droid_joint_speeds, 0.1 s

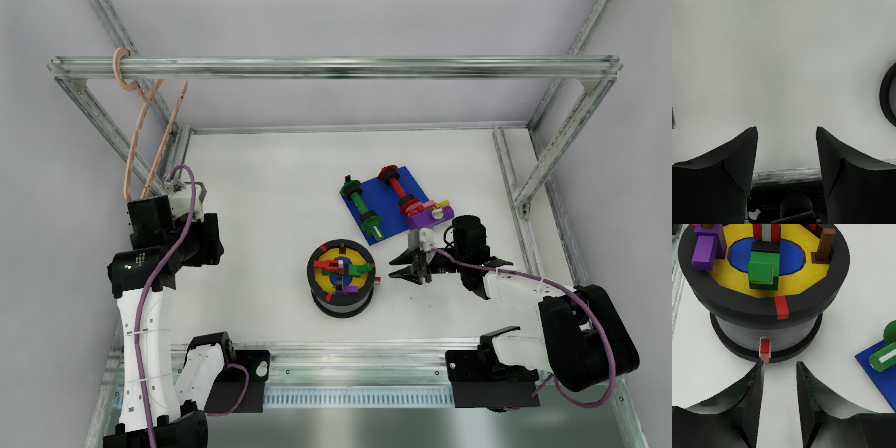R joints 17 72 21 17 -64 -35, 209 -92 113, 9 97 -24, 100 -8 6, 28. L joints 10 47 63 -63 11 8, 210 309 247, 68 -8 -73, -8 -100 3, 48. Camera -167 16 969, 51 3 -86, -1 -100 -4

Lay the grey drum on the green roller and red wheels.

[0.00, 0.00, -0.04, 0.02, 0.00, 0.04, 0.69, 0.00, 0.01, 0.02, 0.00, -0.01, 0.01, 0.46]
